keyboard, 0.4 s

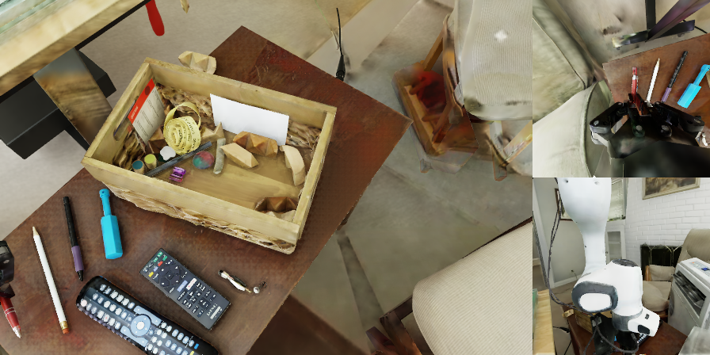R -356 504 87, 0 100 3, 79 -2 61, 10. Camera 545, -1 89 45, 100 1 0

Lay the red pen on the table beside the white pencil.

> f6 x10
